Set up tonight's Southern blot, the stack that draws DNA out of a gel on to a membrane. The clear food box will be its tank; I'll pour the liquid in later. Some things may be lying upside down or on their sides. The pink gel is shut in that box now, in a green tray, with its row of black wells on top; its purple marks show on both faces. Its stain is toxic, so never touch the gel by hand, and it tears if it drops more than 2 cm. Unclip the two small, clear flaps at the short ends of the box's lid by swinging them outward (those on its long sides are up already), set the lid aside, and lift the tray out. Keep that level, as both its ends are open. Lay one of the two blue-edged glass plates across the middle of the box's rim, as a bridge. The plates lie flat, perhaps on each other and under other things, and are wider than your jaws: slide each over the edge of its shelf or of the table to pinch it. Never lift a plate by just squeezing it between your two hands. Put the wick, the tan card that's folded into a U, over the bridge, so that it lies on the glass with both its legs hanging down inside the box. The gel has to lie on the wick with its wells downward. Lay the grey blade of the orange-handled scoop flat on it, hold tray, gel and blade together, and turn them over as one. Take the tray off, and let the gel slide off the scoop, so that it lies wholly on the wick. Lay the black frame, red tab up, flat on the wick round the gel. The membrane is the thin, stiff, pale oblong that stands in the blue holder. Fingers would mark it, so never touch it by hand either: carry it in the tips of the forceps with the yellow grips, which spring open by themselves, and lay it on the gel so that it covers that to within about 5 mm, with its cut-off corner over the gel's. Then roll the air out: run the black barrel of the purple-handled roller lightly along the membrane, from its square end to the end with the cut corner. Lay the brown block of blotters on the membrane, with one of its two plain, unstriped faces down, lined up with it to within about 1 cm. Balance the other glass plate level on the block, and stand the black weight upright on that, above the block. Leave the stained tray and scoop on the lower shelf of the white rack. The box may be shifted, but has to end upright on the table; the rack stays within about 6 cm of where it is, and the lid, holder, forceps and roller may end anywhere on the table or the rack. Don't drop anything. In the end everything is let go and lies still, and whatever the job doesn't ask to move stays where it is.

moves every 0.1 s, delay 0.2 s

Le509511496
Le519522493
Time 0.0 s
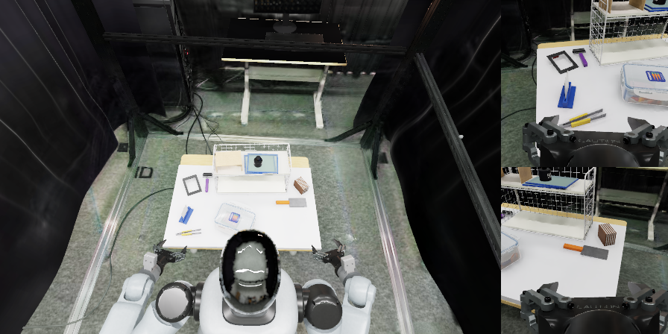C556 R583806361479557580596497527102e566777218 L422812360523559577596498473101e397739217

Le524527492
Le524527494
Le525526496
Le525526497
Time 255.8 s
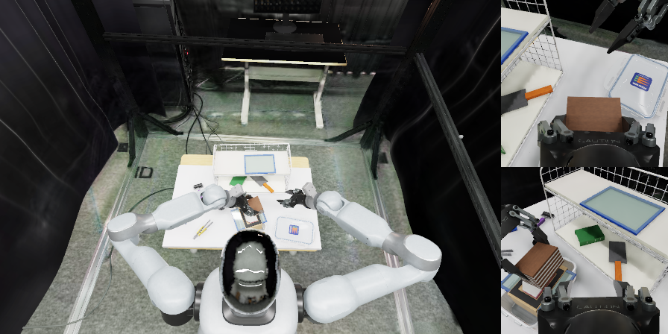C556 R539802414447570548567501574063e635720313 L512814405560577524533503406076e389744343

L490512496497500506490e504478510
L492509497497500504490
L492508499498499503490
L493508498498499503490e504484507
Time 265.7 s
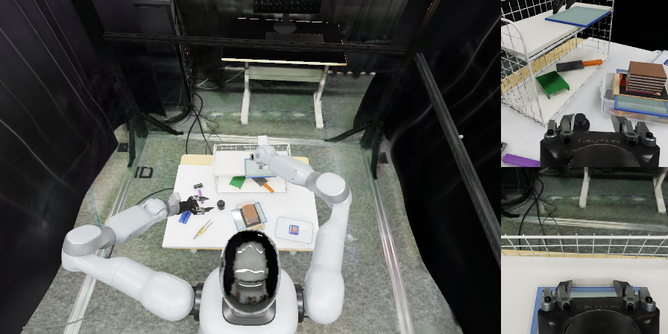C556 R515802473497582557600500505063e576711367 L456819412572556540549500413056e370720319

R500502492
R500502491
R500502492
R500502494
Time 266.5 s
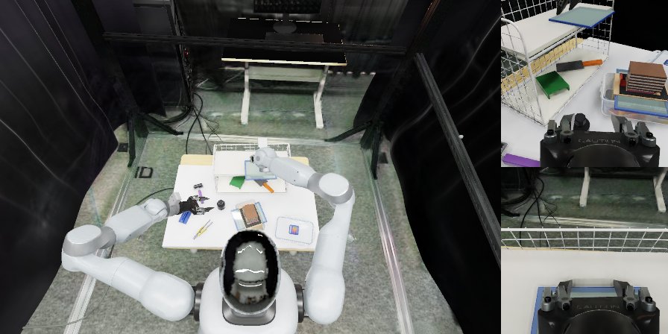C556 R515802470497582557600500505063e578710366 L456819412572556540549500413056e370720319

R500501498
R500501498
R500501498
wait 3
R499493502
R498484505
R502473500501500504500
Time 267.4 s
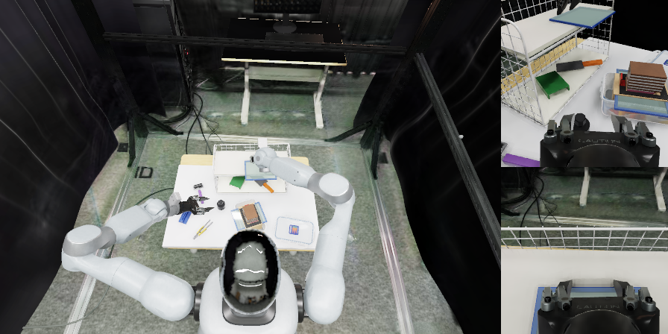C556 R515802469497583556600500505063e579710366 L456819412572556540549500413056e370720319

R507463494502501508500
R514467485502502512494
R513473478502502515494
R510483481501501512495
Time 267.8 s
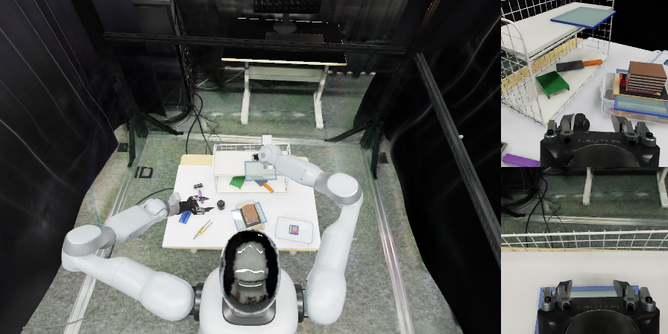C556 R517794466492583556600507505062e586706362 L456819412572556540549500413056e370720319

R509482481501501513500
R509479477502501516500
R512482484502502512500
R507484480502501513495
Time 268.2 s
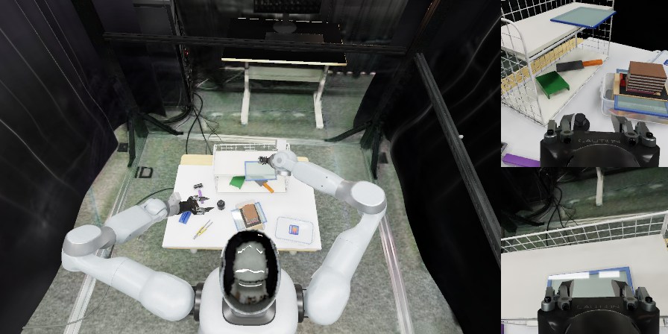C556 R522789456477579556597526503058e603706353 L456819412572556540549500413056e370720319

R506481475502501517495e539515468
R510488483501502511500e528514476
R503490481501501511500
R502486475501501516500
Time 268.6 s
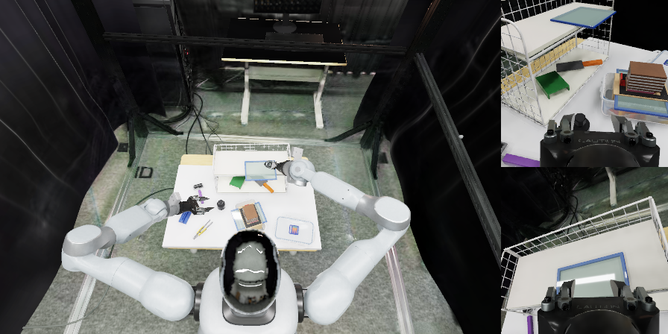C556 R526784446464573558590544501054e618710340 L456819412572556540549500413056e370720319

R508490470501503519494
R504490469501503519494
R502492467500502519493
R503491468501502519500
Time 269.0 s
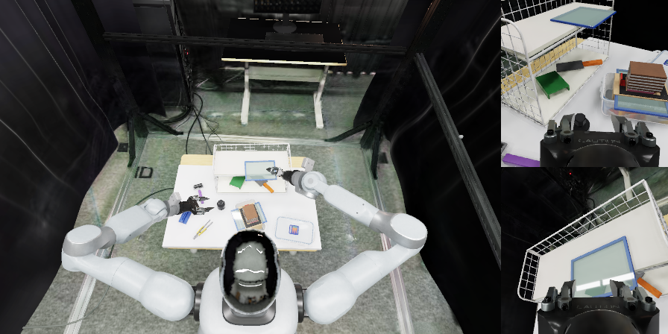C556 R527781435449562560578563500050e628715327 L456819412572556540549500413056e370720319

R504495472501502519495
R504498475501502518500
R507506486500503518495
R507511495500503518500
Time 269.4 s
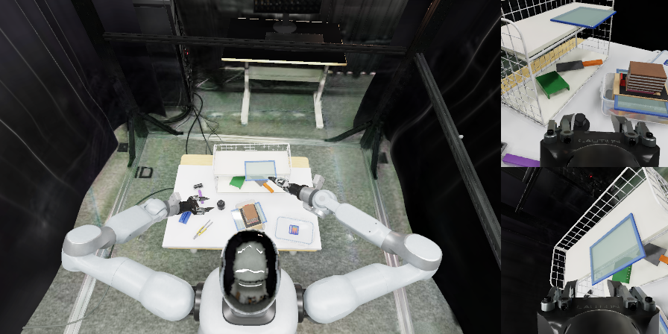C556 R526778423437547561560580500045e635719313 L456819412572556540549500413056e370720319

R511522509500503517495
R512528518500503517500
R512532524500503515495
R512531526500503512500e488528521
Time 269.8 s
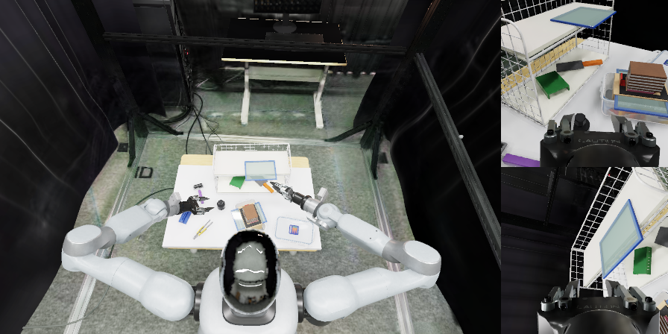C556 R527783419427525563532595500039e636725310 L456819412572556540549500413056e370720319

R511528526500503510500e488528518
R509516519501503506500
R507512516501502504500
R506508516501501505500
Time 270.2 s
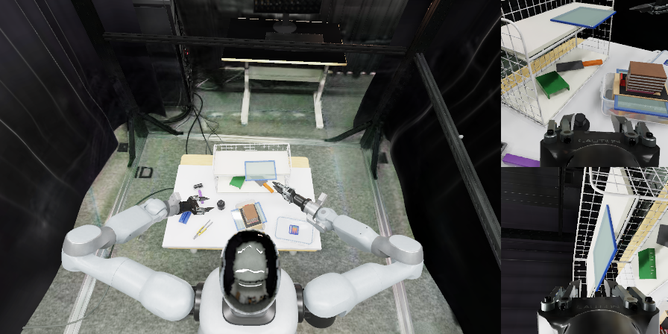C556 R530794427425512565514599498035e631734318 L456819412572556540549500413056e370720319

R506511516501501505500
R507509514502502504500e494518503
R505507512501502503500e495518500
R505504510
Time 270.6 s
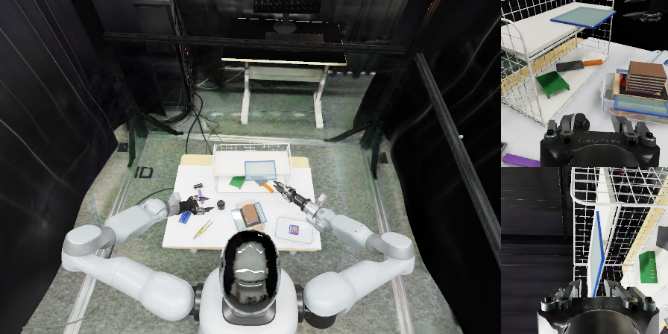C556 R531798431424506565506600498035e629739322 L456819412572556540549500413056e370720319

R504502509502501502500
R504501509502501502500
R503504508
R504502509501501501500e497513497
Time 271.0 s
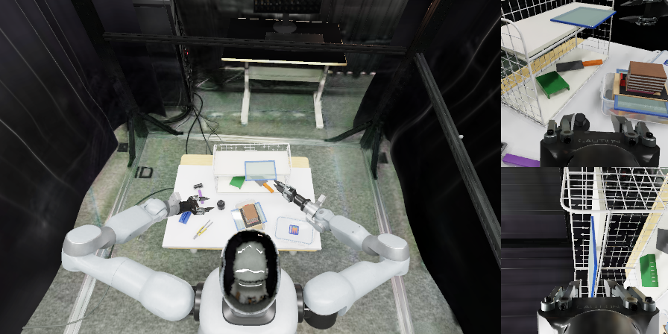C556 R532801433425503566502600498035e627744323 L456819412572556540549500413056e370720319

R503501508501501502500e497515496
R504501506
R503499504
R502497504
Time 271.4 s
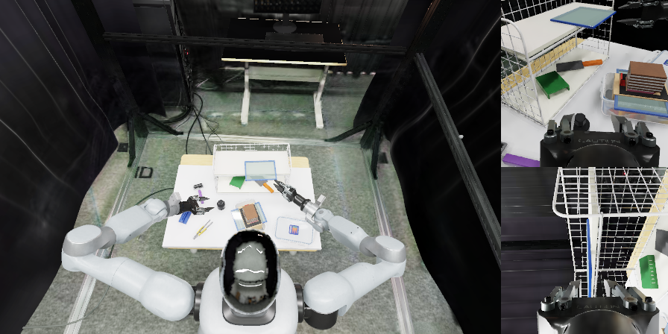C556 R533803434425501566500600498035e626748322 L456819412572556540549500413056e370720319

R502497504
R502497503
R501498502
R500498502
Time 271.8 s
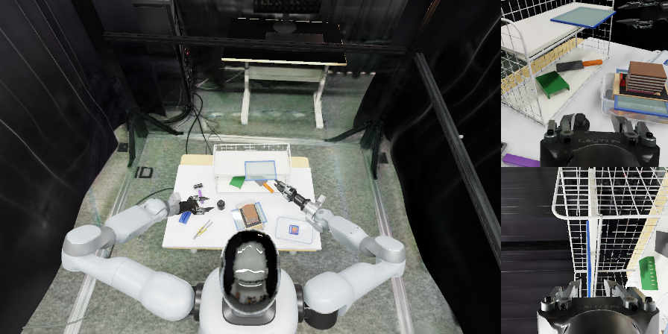C556 R533803435425501566500600498035e626748322 L456819412572556540549500413056e370720319

hold
hold
hold
hold
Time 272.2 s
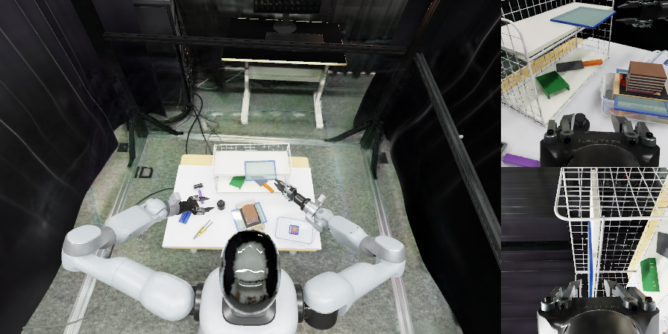C556 R533802435425501567500600499035e625748323 L456819412572556540549500413056e370720319

R494500505
R489499508
R487498509
R491499508
R494500506e496511499
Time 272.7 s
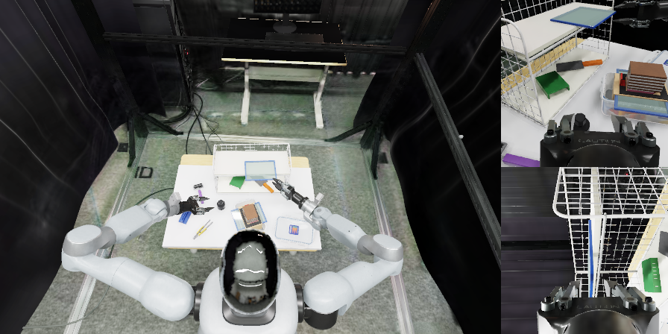C556 R530802437425501566500600499035e624750324 L456819412572556540549500413056e370720319

R496500505e497512497
R496502503
R495503503
R495503503
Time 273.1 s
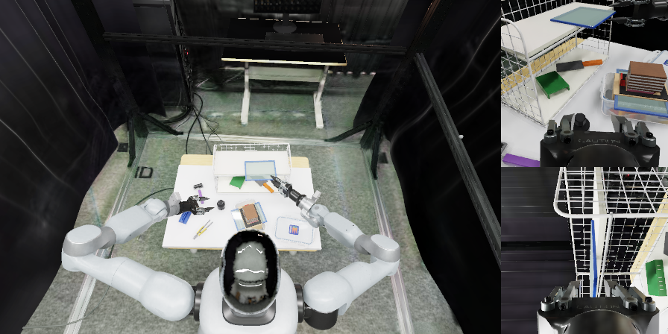C556 R528801440425500567500600500035e623752325 L456819412572556540549500413056e370720319

R496502503
R497501503e497509497
R499500502500500500465e498509496
R501502500500500500465
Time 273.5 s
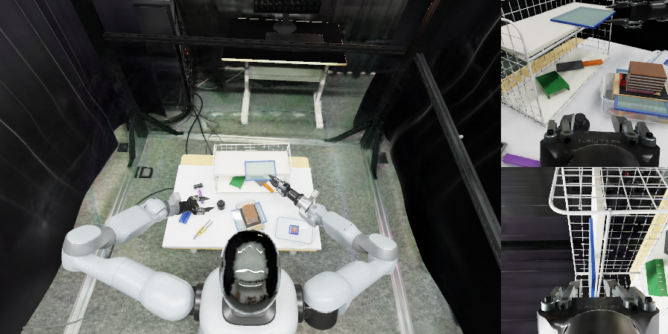C556 R526802442425501566500600500035e621754326 L456819412572556540549500413056e370720319

R501503499500500500477
R500502499
R500502499500500500495
R500501499500500500495
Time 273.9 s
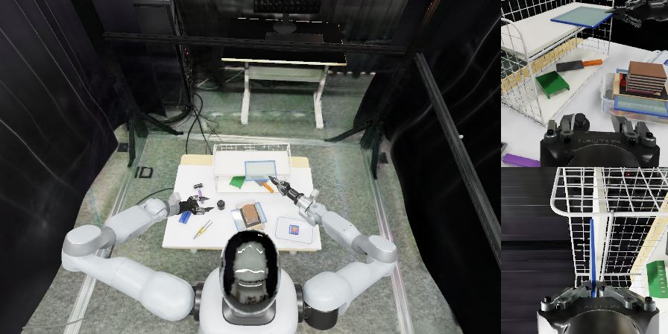C556 R526801442425500566500600500006e621755324 L456819412572556540549500413056e370720319

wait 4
R500491490
R500481481
R500478472
R498478467
R497485473
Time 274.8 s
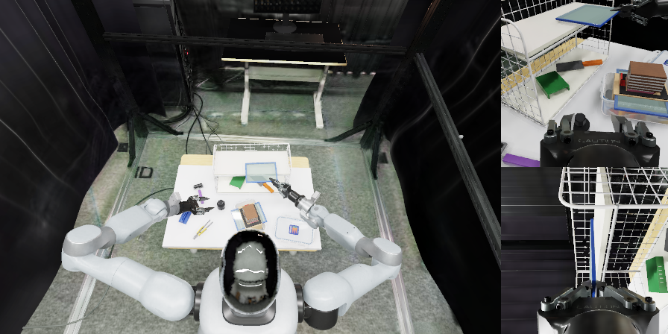C556 R526800438426502567502600499006e624753322 L456819412572556540549500413056e370720319

R496491472500498501495
R496494467500497501495e510497481
R498495477e507500485
R495501480500496501495
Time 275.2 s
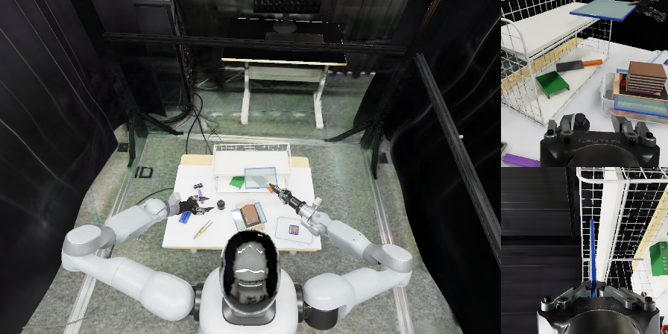C556 R525795425425501566501600499006e629749314 L456819412572556540549500413056e370720319

R493507475501494501495
R496506481500496501495
R494511483500496501495
R492515480501494501495
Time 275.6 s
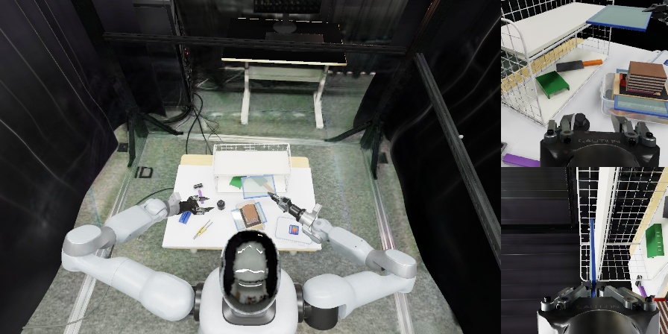C556 R523798415421501561501600499006e631749310 L456819412572556540549500413056e370720319

R492518481500494501495
R494517483500494501495
R494516484500494501495
R494518483500495500495
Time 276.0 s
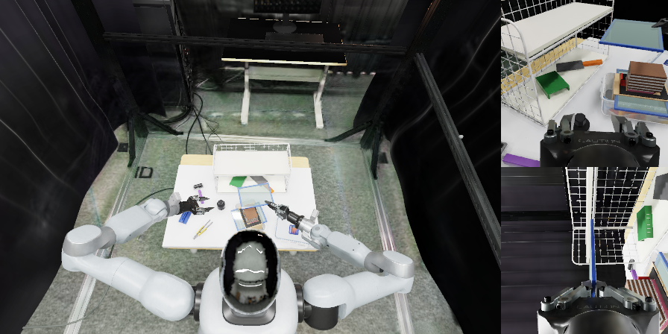C556 R520804407416501554501600500006e630751310 L456819412572556540549500413056e370720319

R496508492
R496505493500498501495
R496505493500497501495
R496507491500497501495
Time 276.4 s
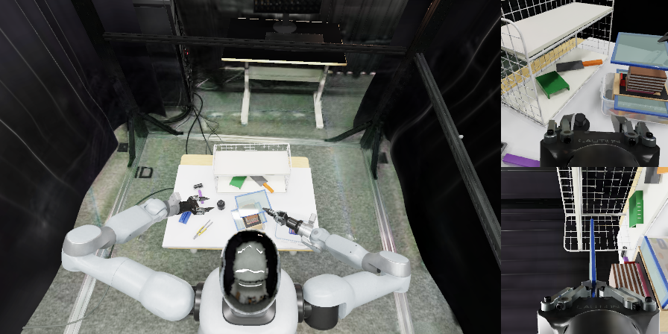C556 R518811402413501549501600500006e629754311 L456819412572556540549500413056e370720319

R497504494501498501495
R497503495
R498502497500498501495
R498501497
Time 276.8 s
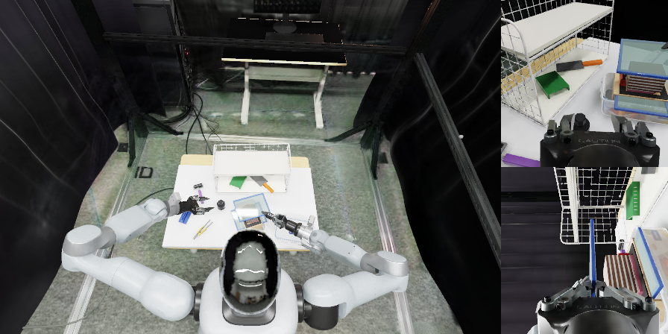C556 R516814398411501546501600500006e628755311 L456819412572556540549500413056e370720319

R498500498
R498499498501499501495
R498500497
hold
